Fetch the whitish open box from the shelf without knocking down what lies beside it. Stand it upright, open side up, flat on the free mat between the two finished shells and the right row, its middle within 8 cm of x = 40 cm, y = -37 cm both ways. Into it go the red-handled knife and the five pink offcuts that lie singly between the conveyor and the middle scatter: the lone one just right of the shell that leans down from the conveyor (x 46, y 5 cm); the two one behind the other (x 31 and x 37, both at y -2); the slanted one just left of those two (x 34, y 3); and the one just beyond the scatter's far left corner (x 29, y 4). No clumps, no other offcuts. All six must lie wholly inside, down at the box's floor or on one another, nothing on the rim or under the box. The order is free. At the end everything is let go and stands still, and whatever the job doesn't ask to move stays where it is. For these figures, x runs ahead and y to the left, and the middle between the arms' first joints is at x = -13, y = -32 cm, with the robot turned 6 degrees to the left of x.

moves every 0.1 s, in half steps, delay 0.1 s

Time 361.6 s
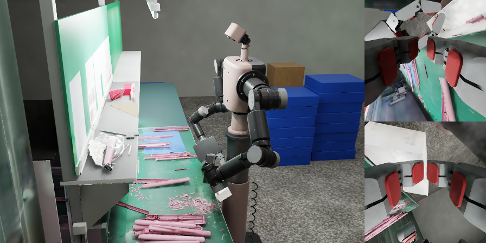C520 R558757694540565435587452505009e559682804 L538734683512549587484587453022e574657568

hold
hold
hold
hold
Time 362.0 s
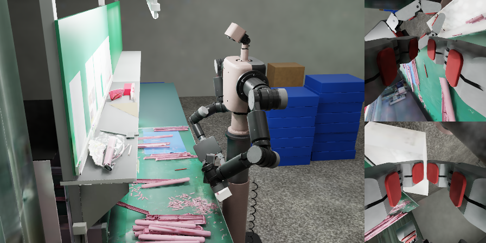C520 R558757694540565435587452505009e559682804 L538734683512549587484587453023e574657568

hold
hold
hold
hold
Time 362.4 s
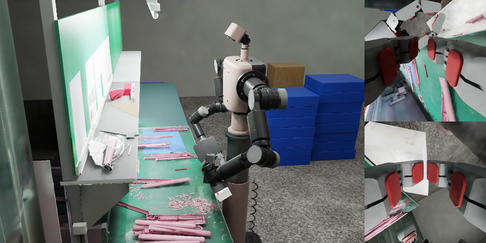C520 R558757694540565435587452505009e559682804 L538734683512549587484587453024e574657568

hold
hold
hold
hold
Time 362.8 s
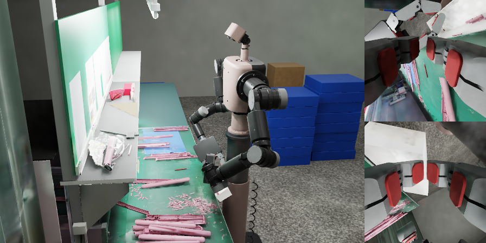C520 R558757694540565435587452505009e559682804 L538734683512549587484587453023e574657568

hold
hold
hold
hold
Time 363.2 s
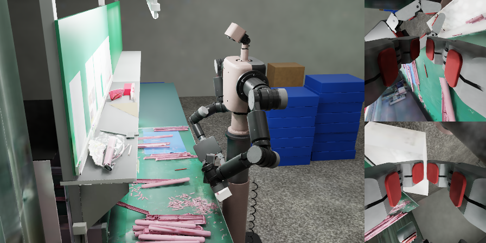C520 R558757694540565435587452505009e559682804 L538734683512549587484587453021e574657568

hold
hold
hold
hold
